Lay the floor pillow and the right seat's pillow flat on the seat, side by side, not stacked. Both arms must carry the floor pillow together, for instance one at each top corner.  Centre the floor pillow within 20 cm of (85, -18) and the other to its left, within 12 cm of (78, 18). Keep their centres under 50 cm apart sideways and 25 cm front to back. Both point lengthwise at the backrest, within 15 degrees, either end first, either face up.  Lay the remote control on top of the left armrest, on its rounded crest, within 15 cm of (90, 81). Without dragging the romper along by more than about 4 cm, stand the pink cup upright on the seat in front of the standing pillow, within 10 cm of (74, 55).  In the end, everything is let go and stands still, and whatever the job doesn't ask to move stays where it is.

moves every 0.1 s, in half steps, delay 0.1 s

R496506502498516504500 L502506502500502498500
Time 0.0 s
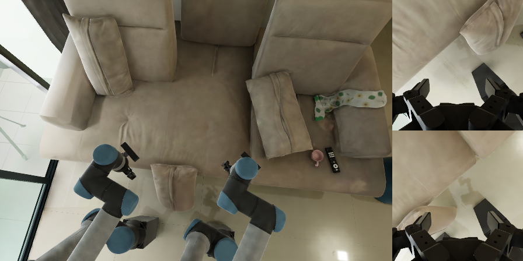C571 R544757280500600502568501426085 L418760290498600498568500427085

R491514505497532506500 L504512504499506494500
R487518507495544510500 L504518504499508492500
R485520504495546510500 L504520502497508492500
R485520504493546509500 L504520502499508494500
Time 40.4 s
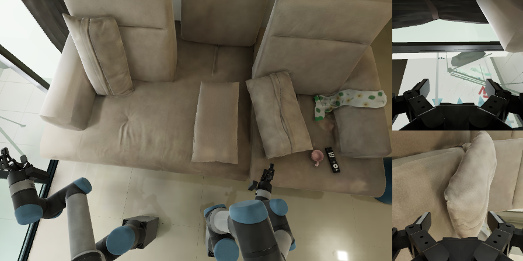C571 R608808303534524591509403523085 L311717302447513584507599489085

R513506530498498500500
R513506530
R515508530498496502500
R511508527
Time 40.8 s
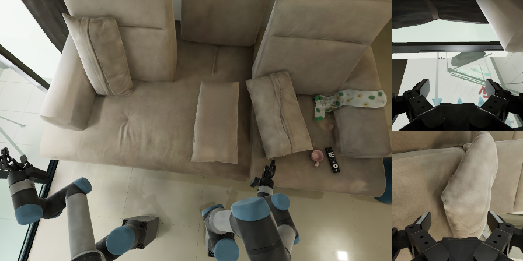C571 R610809307533525591508403524085 L311717302447513584507599489085

R511506529
R511504531
R512504534
R511504529
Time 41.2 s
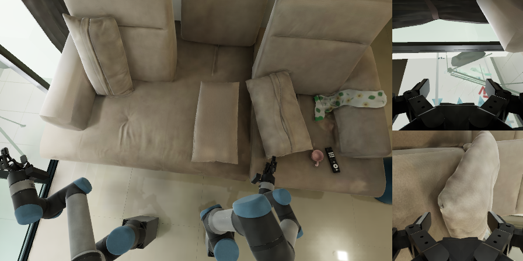C571 R612809313532526591509403524085 L311717302447513584507599489085

R509504529
R511504531
R510504533
R511504531
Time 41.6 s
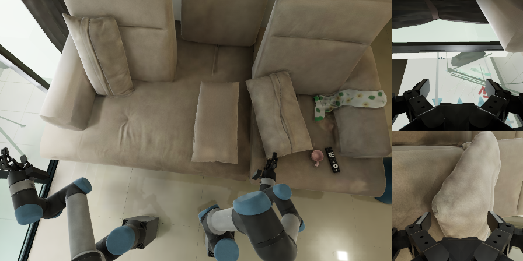C571 R614810319532526591509403524085 L311717302447513584507599489085

R509504529
R511504531
R511504531
R511502531
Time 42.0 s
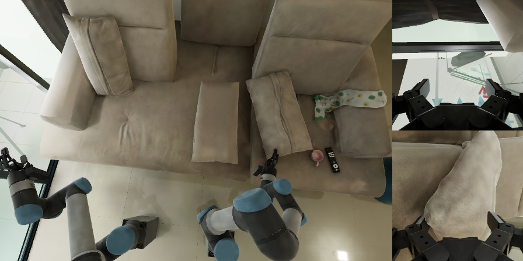C571 R616810323532526591509403524085 L311717302447513584507599489085

R504494517511498495500
R500484504523498490500
R497478494533498490500
R499478494533500490500
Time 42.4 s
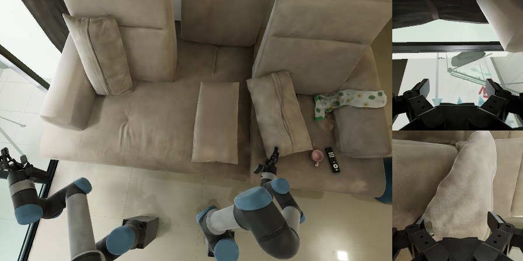C571 R616808326533516593505401516085 L311717302447513584507599489085

R499480492533500490500
R497480492531500489500
R499488494521500494500
R498498498508500497500
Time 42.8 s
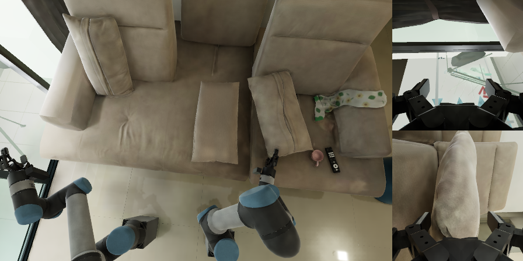C571 R616804325533495594498400495085 L311717302447513584507599489085

R500504498500500500460
R498504496500500500460
R499502494500500500460
R499500492500500500460
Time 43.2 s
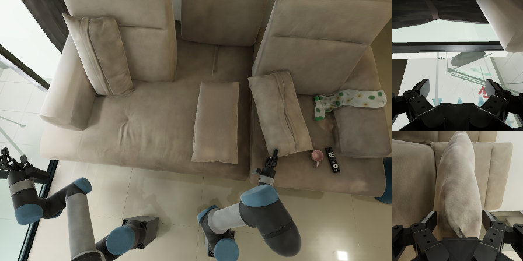C571 R616804324533493594498400494062 L311717302447513584507599489085

R499498494502500500460
R498496496504500498460
R498494496506500497460
R500494496504500496460
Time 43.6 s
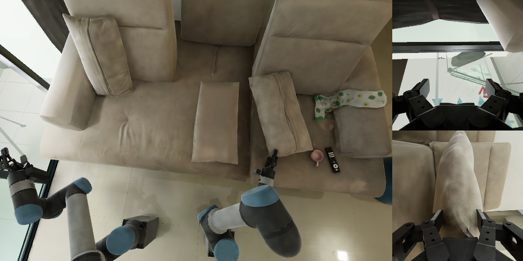C571 R615804323533492594497400492049 L311717302447513584507599489085

R500482496506500497490
R500474496508500497460
R498466496510500497460
R500466496510500497460
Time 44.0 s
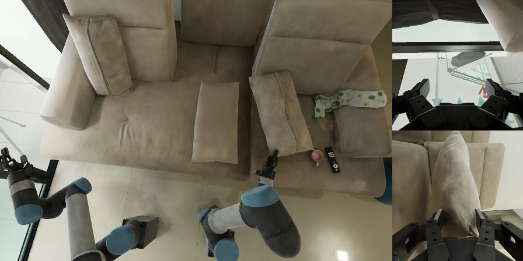C571 R615801322533487594496401488046 L311717302447513584507599489085

R500464496511500495460
R500464496511500495460
R501462494511500495460
R503464494510500497490
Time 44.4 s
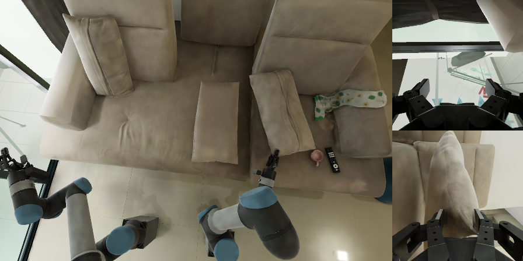C571 R615795322532481593494402482044 L311717302447513584507599489085

R503464494511500495490
R503464494511500495490
R503462494511500495490
R503464494511500495490
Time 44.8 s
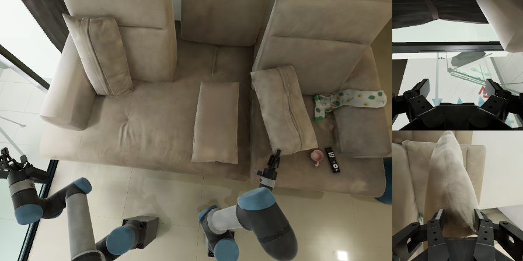C571 R615789321531474591492403476043 L311717302447513584507599489085

R502476496506502497490
R502488496
R502496498
hold
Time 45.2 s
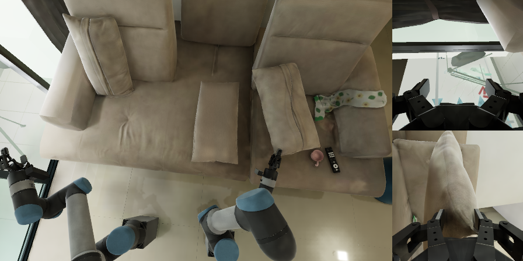C571 R615786320532471590491404473043 L311717302447513584507599489085

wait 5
R493494505
R476478517502500498490
R450458535504502498490
R422438548506502497490
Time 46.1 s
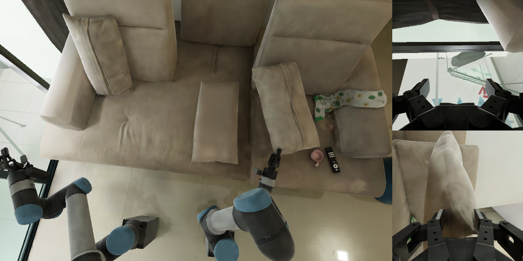C571 R613784322532470590490405472043 L311717302447513584507599489085

R395424555506504497490
R371412554506504497490
R350406546506506499490
R336406530504506500490
